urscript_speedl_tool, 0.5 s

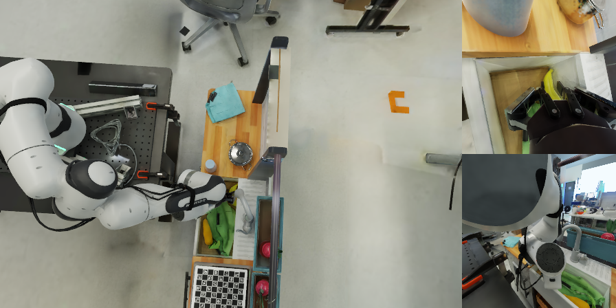R -1 1383 140, 53 80 27, 84 -48 -25, 38. Camera 1318, 0 98 22, 100 0 0

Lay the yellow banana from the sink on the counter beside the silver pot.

speedl(in_tool([-0.004, 0.001, 0.010, -0.02, 0.00, 0.01]), a=5)
rq_move(164)
